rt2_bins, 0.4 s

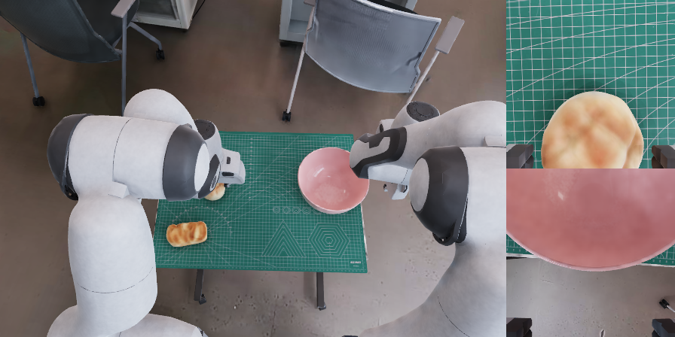R 483 -295 129, 0 0 -100, 100 10 0, 77. L 464 187 51, 0 0 -100, -1 -100 0, 78. Camera -40 42 1120, 46 2 -89, 5 -100 0

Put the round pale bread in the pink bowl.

0 128 128 128 128 128 128 0 127 128 119 128 128 128 0
